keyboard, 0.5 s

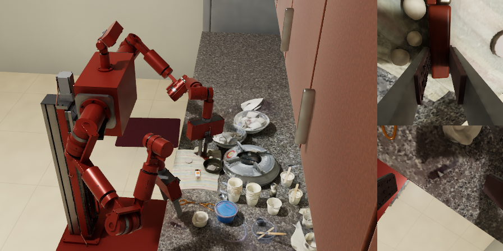R -59 1149 1168, 22 98 3, 51 -9 -86, 94. L 62 1232 1586, -9 100 -5, -87 -10 -48, 19. Camera 1254, 0 56 83, 100 0 0

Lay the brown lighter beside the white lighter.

L> a18 r33 w21 q4 x6
